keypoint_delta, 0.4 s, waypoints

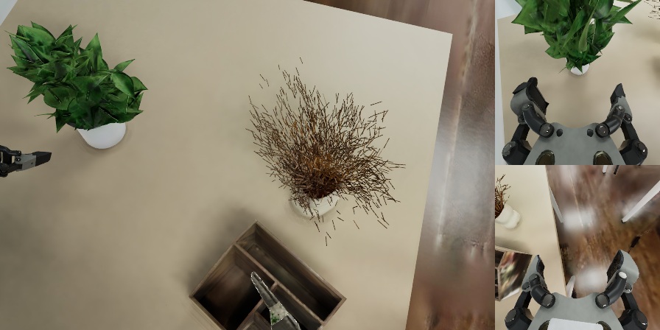R 336 712 31, 38 58 72, 87 3 -48, 121. L -382 737 425, 52 50 70, 80 0 -60, 119. Camera 905, 0 90 44, 100 0 0

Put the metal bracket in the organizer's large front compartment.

L577465472492540389582513476
